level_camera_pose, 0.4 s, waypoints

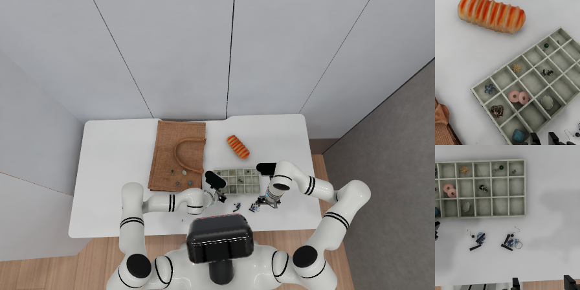R 208 1122 153, 1 99 -11, 100 0 4, 59. L 15 1234 216, 29 92 27, 81 -8 -59, 16. Camera 1303, 0 94 35, 100 0 0
R552781288501599489600500504059 L504808304529592527581492441016

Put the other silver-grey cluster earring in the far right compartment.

L473810283509599510588497453017
